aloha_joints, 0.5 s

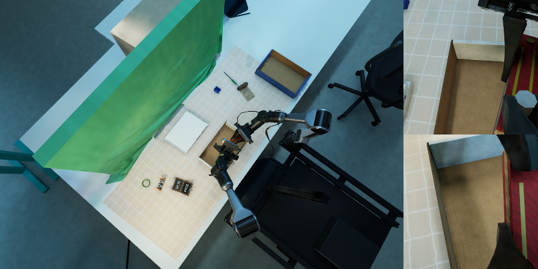R joints 21 94 -49 72 41 -110, 291 -39 126, 19 74 -64, 97 -24 1, 30. L joints -30 93 -65 -50 46 87, 303 11 171, 15 -70 -69, -99 -15 -6, 14. Camera 319 238 1218, 13 -16 -98, -78 -63 0
[-0.526, 1.622, -1.143, -0.867, 0.798, 1.513, 0.14, 0.363, 1.638, -0.857, 1.260, 0.724, -1.928, 0.30]

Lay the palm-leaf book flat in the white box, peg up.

[-0.529, 1.606, -1.158, -0.876, 0.806, 1.509, 0.00, 0.361, 1.644, -0.857, 1.261, 0.725, -1.938, 0.00]
